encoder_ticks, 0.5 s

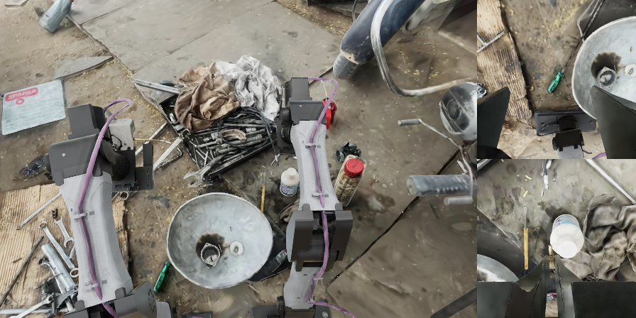R joints -6 103 108 -70 -2 -1, 389 -197 175, 43 -2 -90, -8 -100 -2, 7. L joints 11 87 110 -87 6 11, 282 201 253, 46 -2 -89, -3 -100 1, 87. Camera -87 -28 852, 57 -4 -82, -10 -99 -2
1982,3217,3282,1251,2031,2036,7,2170,3033,3304,1062,2117,2169,87

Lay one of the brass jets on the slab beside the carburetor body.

1916,3356,3435,1235,2095,2150,3,2170,3033,3304,1062,2117,2169,87
